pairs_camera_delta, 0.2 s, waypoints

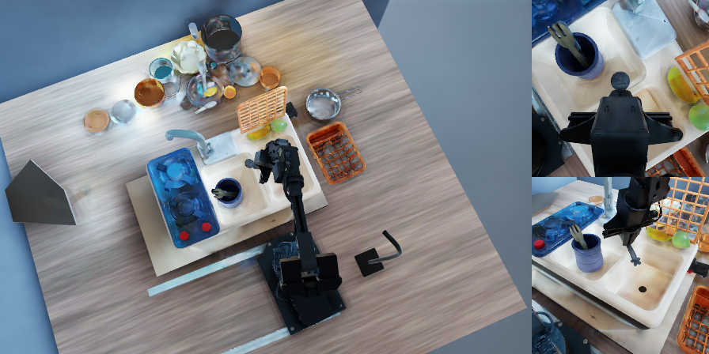R -12 -28 1058, -37 15 92, 17 -96 23, 8. Camera 1131, -1 -25 -97

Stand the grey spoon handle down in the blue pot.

position x=-40 y=+17 z=-14 rotation rx=+2.2 ry=-16.6 rz=-5.7 grip=-8
